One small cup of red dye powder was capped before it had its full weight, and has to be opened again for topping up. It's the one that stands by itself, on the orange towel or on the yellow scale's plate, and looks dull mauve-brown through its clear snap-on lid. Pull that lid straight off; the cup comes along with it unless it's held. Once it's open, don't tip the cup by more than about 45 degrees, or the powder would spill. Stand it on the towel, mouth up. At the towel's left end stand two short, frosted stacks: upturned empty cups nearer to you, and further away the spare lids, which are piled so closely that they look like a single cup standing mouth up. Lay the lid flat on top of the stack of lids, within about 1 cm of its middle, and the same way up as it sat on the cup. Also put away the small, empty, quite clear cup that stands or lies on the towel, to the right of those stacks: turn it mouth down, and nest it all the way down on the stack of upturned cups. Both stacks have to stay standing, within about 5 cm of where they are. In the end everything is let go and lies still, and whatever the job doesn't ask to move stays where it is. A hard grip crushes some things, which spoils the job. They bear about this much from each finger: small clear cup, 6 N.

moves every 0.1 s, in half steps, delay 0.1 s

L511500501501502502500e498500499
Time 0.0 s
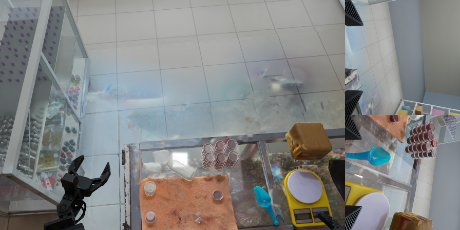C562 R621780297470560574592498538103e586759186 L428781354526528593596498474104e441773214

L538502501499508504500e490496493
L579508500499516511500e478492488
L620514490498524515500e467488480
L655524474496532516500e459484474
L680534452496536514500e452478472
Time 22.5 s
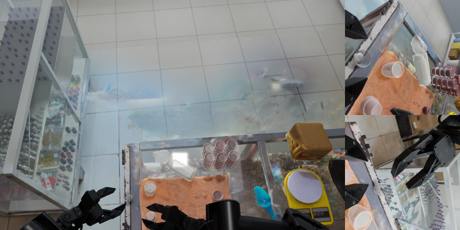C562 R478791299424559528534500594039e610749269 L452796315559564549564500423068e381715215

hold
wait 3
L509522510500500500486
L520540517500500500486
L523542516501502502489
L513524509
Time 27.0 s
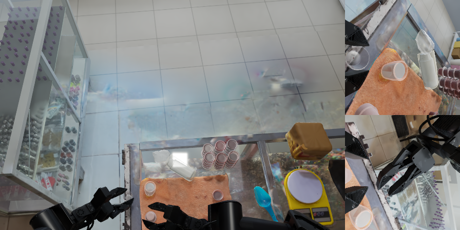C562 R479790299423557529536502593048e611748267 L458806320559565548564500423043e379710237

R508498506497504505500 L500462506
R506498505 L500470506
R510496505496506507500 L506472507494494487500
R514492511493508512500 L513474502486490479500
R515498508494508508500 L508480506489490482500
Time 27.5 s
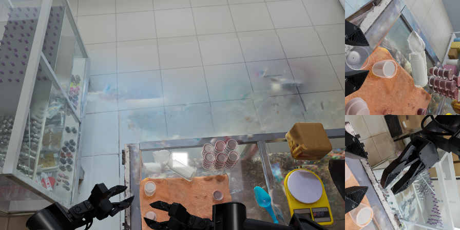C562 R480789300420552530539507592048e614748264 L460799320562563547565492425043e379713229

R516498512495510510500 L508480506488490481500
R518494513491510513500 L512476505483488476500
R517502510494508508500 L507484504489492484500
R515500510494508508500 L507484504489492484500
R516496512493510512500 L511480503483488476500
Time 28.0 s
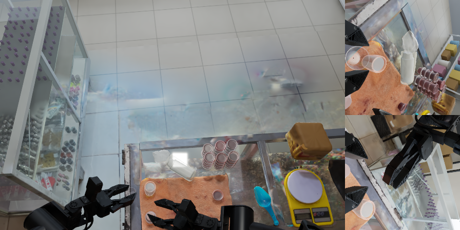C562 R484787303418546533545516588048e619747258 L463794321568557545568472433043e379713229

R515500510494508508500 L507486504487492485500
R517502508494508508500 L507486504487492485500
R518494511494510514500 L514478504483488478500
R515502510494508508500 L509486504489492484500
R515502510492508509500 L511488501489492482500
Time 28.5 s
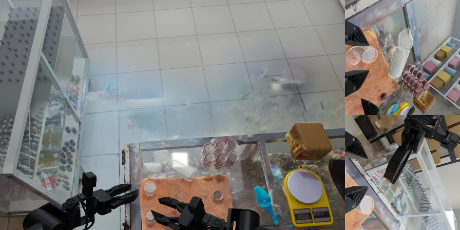C562 R487785305416539537549525584048e622746253 L466789321574551545567451444043e379713230

R517494514491510513500 L515482502483488476500
R515502510494508508500 L509490502487494485500
R515500508494508508500 L511490503487494485500
R518494511494510514500 L518484503483488476500
R523496514492512515500 L521484502480486473500
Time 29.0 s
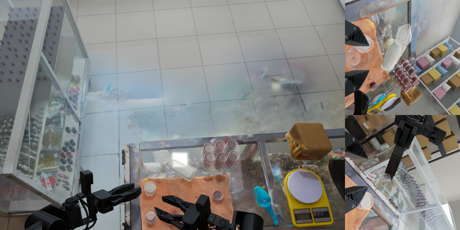C562 R490782307415532541551535579048e624745249 L470785322579543545561433457043e379712232

R525500514490512515500 L523488502478488473500
R523496514490512515500 L525490501480488473500
R523498514490512515500 L525492501480488473500
R521496515490512515500 L528498496478490473500
R523498514490512515500 L530498495478490473500
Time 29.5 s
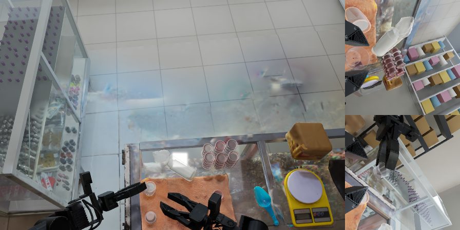C562 R495780311415523548552548570048e626745244 L475780324582530549544413478043e379708240

R523496514492512515500 L532502495478490475500
R523498514491512513500 L533504492478490475500
R513500509494506508500 L523504493485494486500
R513500509495506510500 L523506493485494484500
R518494513493510512500 L525500501483490476500
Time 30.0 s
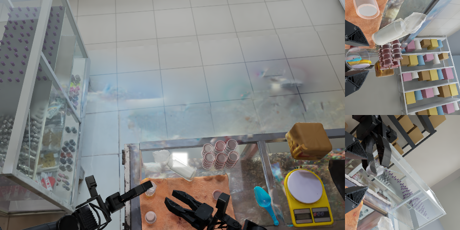C562 R500778314417516553551559563048e626745241 L481779324583520553526403497043e381706251

R513500509494508508500 L525504493487496485500
R513498509495508510500 L525504493485494486500
R518496511491510513500 L525500501481490478500
R513500509492506509500 L524500497487494483500
R510498507495506510500 L522502496487494485500
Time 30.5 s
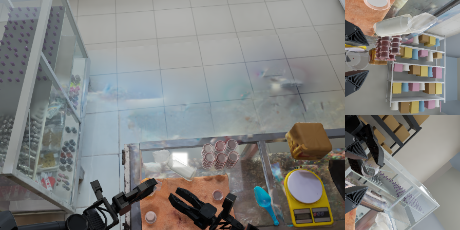C562 R503776316420511559549567555048e626746238 L487779325581513557508401511043e384707259

R514496511495508512500 L523500500486492479500
R513500509495508510500 L524500497486494481500
R513498509494508508500 L522504496487494485500
R511496509494506508500 L518502499487494485500
R509496508495506510500 L520500498487494485500
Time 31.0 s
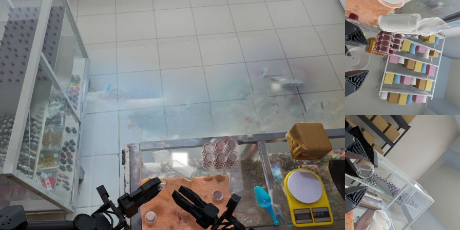C562 R506775318423507563547574549048e626746237 L491778326578507562492403522043e387710264

R508494506496506507500 L516500499490496486500e504522499
R507498504496506507500 L516500497492496488500e500526494
R508498506498504507500 L508506500491494490500
R506498507497504505500 L508506500491494490500
R509500508495504506500 L512500499493496492500
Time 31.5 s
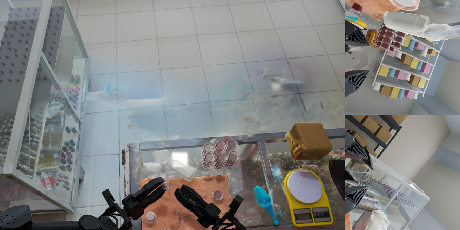C562 R508773319425503566543578545048e626747235 L495778326576504565480407530043e388715265

R506498505495504506500 L512500499493498492500e500520492
R503498503497504505500 L510500499493498492500e498522486
R503498503 L502504499494496495500
R503498503499502502500 L504506499494496495500
R506498505497504505500 L506502500494496493500
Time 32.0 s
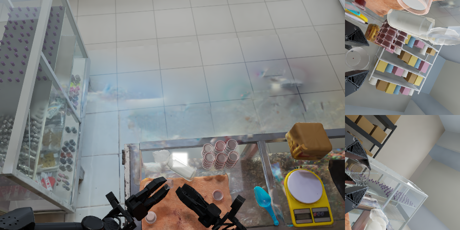C562 R510773320427502568542580542048e625747235 L497778326574502567473410533043e388718264

R506498505497504505500 L510500499494498493500
R503498503497502505500 L510498499496498493500e500522487
R504498505497502505500 L510498499495496491500e499524484
R506498505497504505500 L505506496491494492500
R506498505497504505500 L506506498491496492500
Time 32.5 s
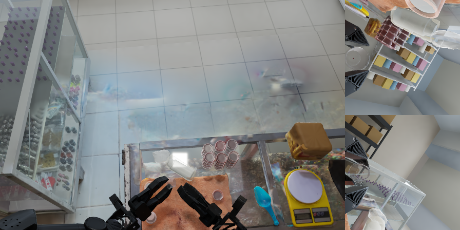C562 R511772321429501570540583540048e625748234 L499777327572501569466413536043e389722263

R503498503497502505500 L508500500496498493500
R501496504 L506500500e499514490
Le496510487
L498504499
L498504499
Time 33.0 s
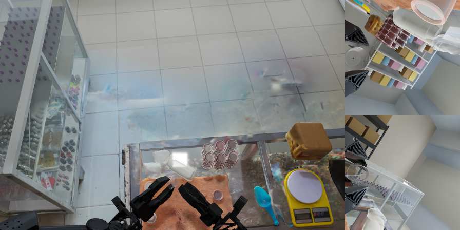C562 R512772322429500571539584538048e625748234 L500777327571500570462416538043e389724263

hold
hold
hold
R484506509e487516504
R455514524e461542516
R448516530e454548520
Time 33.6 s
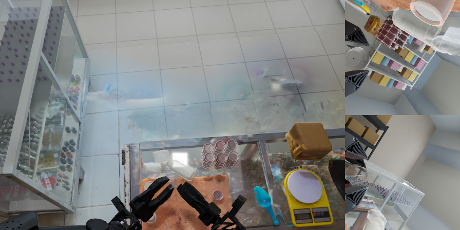C562 R509772323429500571538584538048e624750234 L500778327571500570462416538043e389724262

R470508517e472526512
R493504506
R500506500
R500506500
R502504499
R502504499
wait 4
R501504502
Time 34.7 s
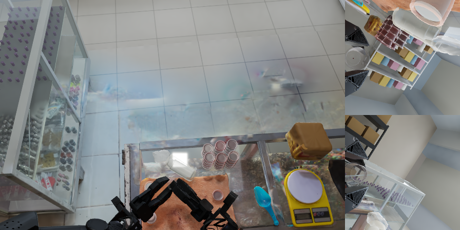C562 R504774326429500571538584538048e618755236 L500778327571500570462416538043e389724262

R501504502
hold
hold
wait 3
R500500500500500500495
R500500500500500500495
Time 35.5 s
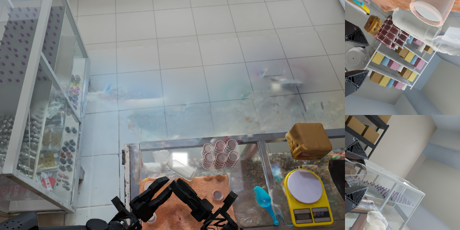C562 R504774326429500571538584538048e618755236 L500778327571500570462416538043e389724262

R500500500500500500495
R500500500500500500495
R500500500500500500495
R500500500500500500495
R500500500500500500495
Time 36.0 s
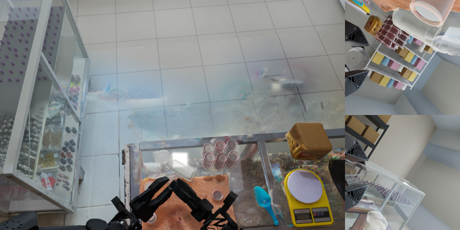C562 R504774326429500571538584538040e618755236 L500778327571500570462416538043e389724262

R500500500500500500495
R500500500500500500495
hold
hold
hold
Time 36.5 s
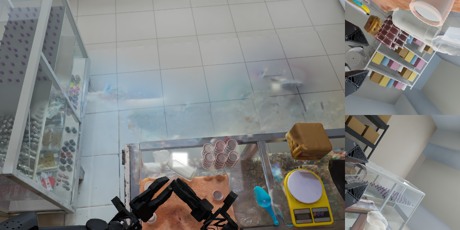C562 R504774326429500571538584538036e618755236 L500778327571500570462416538043e389724262

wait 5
L500500500500500500526
L500500500500500500526
L500500500500500500520
L500500500500500500508
hold
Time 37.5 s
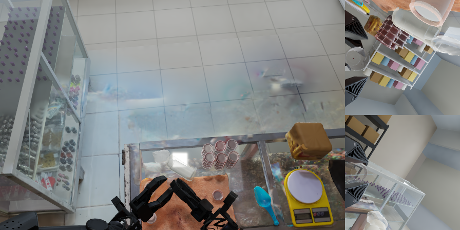C562 R504774326429500571538584538036e618755236 L500778327571500570462416538067e389724262

hold
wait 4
L477474471
L453450445
L460464462
L481488491
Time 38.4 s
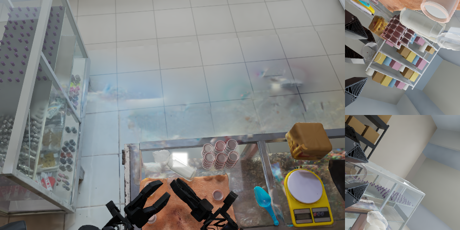C562 R504774326429500571538584538036e618755236 L495772320572500570462416538068e385720255

hold
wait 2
Le500500500
L496500501503500503500e499498496
L490500503509502508500e496496493
L483498505514502513500e494492487
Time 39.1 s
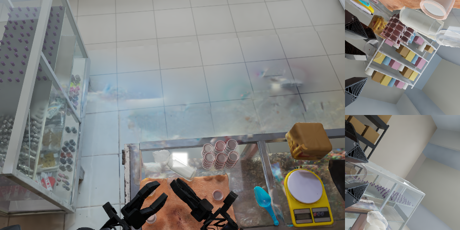C562 R504774326429500571538584538036e618755236 L494771319572500570464414537068e383718252

L476500509520502517500e493490483
L469502509523502520500e492490481
L464502511526502524500e491488478
L460502512529502527500e490486474
L453502512532502530500e492484471
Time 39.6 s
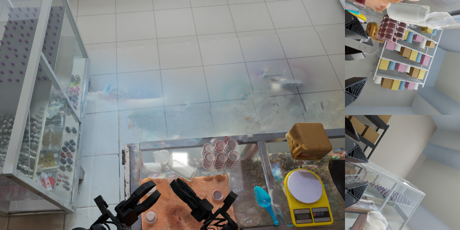C562 R504774326429500571538584538036e618755236 L488771320574498567481404519068e382716247

L449504511533502534500e490484467
L445506510534502538500e492482465
L443506510536502539500e491482463
L438508510537502541500e493482462
L437510506536502544500e495480460
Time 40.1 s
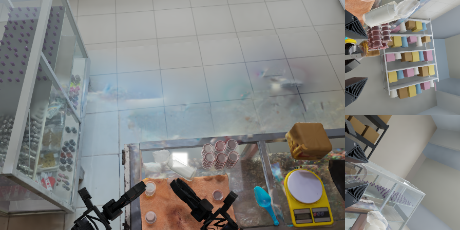C562 R504774326429500571538584538036e618755236 L476771322577502564513402487068e379712239

L434510503536502546500e494480458
L434508501536502546500e496480457
L432508501534500544500e498482457
L433506499534500544500e500482456
L434506496534502544500e500482458
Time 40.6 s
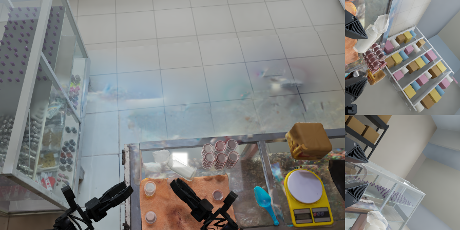C562 R504774326429500571538584538036e618755236 L462773321576513563549425456068e379707229

L436506494531502543500e502484458
L439508491529502542500e503484460
L442508488526504540500e503484462
L446508485524504539500e506484463
L450506485523504537500e506486465
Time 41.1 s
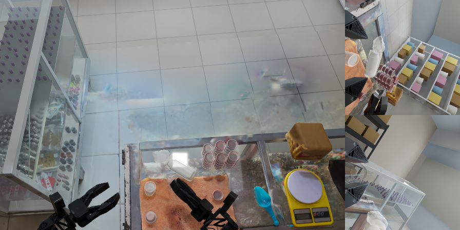C562 R504774326429500571538584538036e618755236 L448775318573524565568462437068e379703219

L456506484520504532500e506488469
L460506485517504528500e507490473
L464506485516504525500e505492476
L469504488512502521500e505494480
L476506490509502516500e506494484
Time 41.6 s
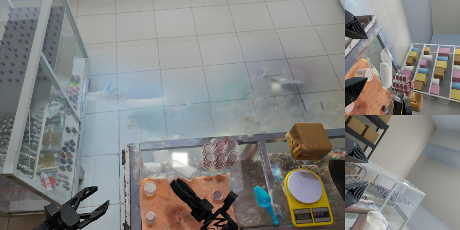C562 R504774326429500571538584538036e618755236 L439777314568532566571492430068e380701212

L483504492506502513500e503496489
L488502495504500507500e502498493
L494500500e501498498
hold
hold
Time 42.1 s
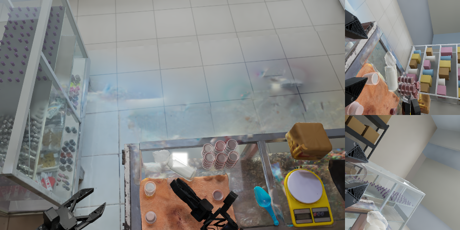C562 R504774326429500571538584538035e618755236 L436777312567534567571500429068e381700210

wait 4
R493500498e499502502
R468500491498492494500e496502514
R437500477499482488500e492502531
R413492465501472483500e489500549
R396494449503466476500e485498563
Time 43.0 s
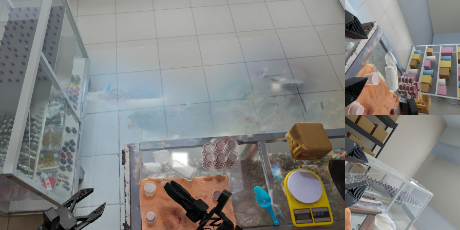C562 R496776323424506565541582540035e617755241 L436777312566534567571500429068e381700210

R395498439508462469500e482494574
R402506427512458461500e480486583
R422514425518458453500e480478587
R446524428527460448500e480470589
R474532441532464447500e480462587
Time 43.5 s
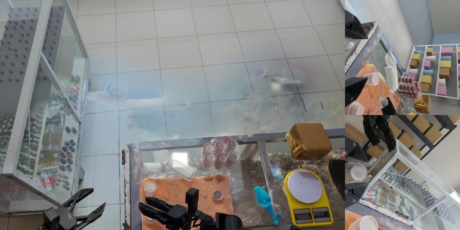C562 R474782306414533538551561561035e613752259 L436777312566534567571500429068e381700210

R498538457536468446500e480456581
R517534474539472449500e482454574
R529528492537476454500e483454563
R532522503532482461500e485458550
R526510509527486471500e488468537
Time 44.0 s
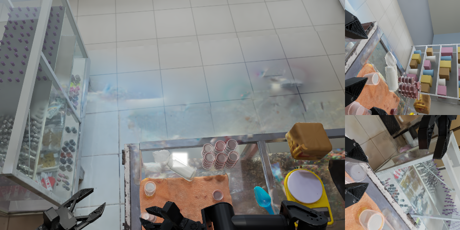C562 R477793298428560533551514585035e609743276 L436777312566534567571500429068e381700210

R516504506518492484500e494478523
R505498503507496496500e498490509
hold
hold
hold
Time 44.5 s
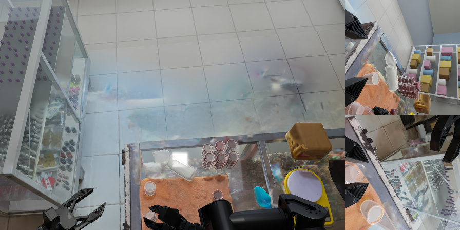C562 R480794299432564536547501588035e607738281 L436777312566534567571500429068e381700210

hold
R500502500
R500506500
R500508500
R501512502
R501510502
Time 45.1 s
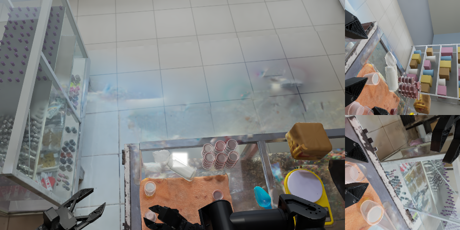C562 R480794299432564536547500588035e607739281 L436777312566534567571500429068e381700210

R500510500
R500510500
R500510500
R500510500
R500510500
